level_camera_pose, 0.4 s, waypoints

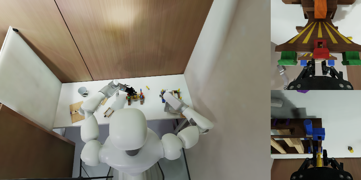R 241 1221 677, -1 86 50, -100 0 -3, 14. L -30 1179 685, 71 70 4, -6 1 100, 14. Camera 1298, -2 85 52, 100 3 0
R560805419499586550400500497014 L493795421571570504494501600014

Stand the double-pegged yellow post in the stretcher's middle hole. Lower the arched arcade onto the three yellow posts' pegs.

L493796421571571504494500600000
